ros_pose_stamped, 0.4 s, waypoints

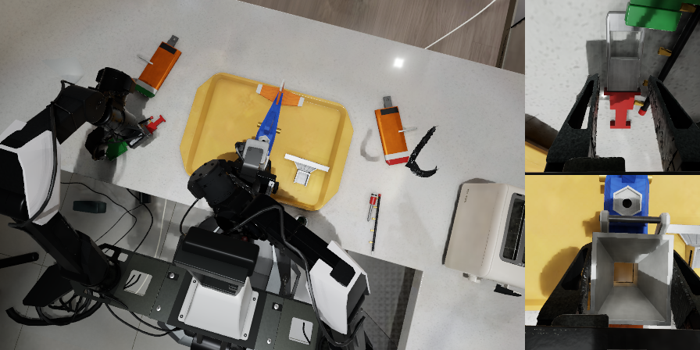R 353 8 139, 66 0 -75, -1 -100 -1, 50. L 350 334 23, 1 -1 -100, 55 84 0, 35. Camera 275 -35 810, 8 3 -100, 29 -96 -1
right_pose: {position: {x: 0.3529, y: 0.0081, z: 0.1390}, orientation: {x: -0.937, y: 0.007, z: -0.350, w: 0.000}}
right_gripper: {position: 0.0500}
left_pose: {position: {x: 0.3501, y: 0.3336, z: 0.0230}, orientation: {x: 0.287, y: 0.958, z: -0.005, w: 0.008}}
left_gripper: {position: 0.0349}

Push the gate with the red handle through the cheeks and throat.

right_pose: {position: {x: 0.3541, y: 0.0078, z: 0.1365}, orientation: {x: -0.936, y: 0.008, z: -0.351, w: 0.001}}
right_gripper: {position: 0.0079}
left_pose: {position: {x: 0.3506, y: 0.3330, z: 0.0128}, orientation: {x: 0.287, y: 0.958, z: -0.007, w: 0.015}}
left_gripper: {position: 0.0341}
